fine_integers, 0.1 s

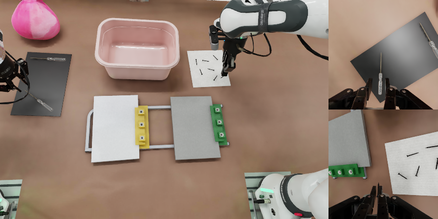R 470 -354 115, -34 -4 -94, 93 -12 -33, 5. L 399 419 117, 0 0 -100, 80 -60 0, 27. Camera 10 -9 859, 37 -11 -92, -4 -99 10
47050,-35421,11528,-21732,-19342,4187,524,39895,41928,11749,28029,14092,28,2682

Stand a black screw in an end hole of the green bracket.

41334,-34260,12041,-25674,-18085,7504,21,39865,41910,11753,28025,14086,23,2733
